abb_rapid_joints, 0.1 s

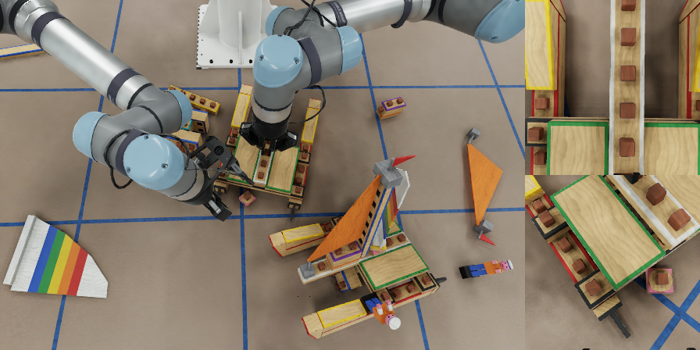R joints 44 -38 64 -74 133 -70, 573 -76 72, -17 20 -97, 77 63 0, 82. L joints -33 -139 -86 -86 -113 -231, 467 55 101, -1 0 -100, 27 96 0, 14. Camera 851 -9 816, -41 6 -91, 5 100 5
T_ROB_R: MoveAbsJ [43.8,-38.2,63.5,-73.5,133.2,-70.5], vmax, fine, tool0;
T_ROB_R: g_MoveTo 81.7;
T_ROB_L: MoveAbsJ [-33.2,-138.8,-86.4,-86.3,-112.8,-231.0], vmax, fine, tool0;
T_ROB_L: g_MoveTo 13.5;

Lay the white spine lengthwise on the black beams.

T_ROB_R: g_MoveTo 81.3;
T_ROB_L: MoveAbsJ [-33.0,-138.7,-85.8,-86.9,-112.7,-231.1], vmax, fine, tool0;
T_ROB_L: g_MoveTo 0.1;
